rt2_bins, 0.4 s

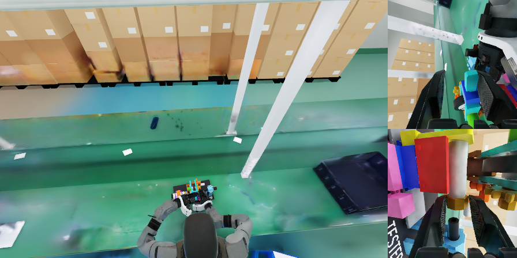R 328 -30 81, 90 35 -25, 26 2 96, 26. L 264 -5 179, 33 -90 -27, -34 15 -93, 36. Camera -47 25 1129, 66 -4 -75, -7 -100 -1

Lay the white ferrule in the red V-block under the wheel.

0 128 128 128 128 128 128 255 128 128 128 128 128 128 143
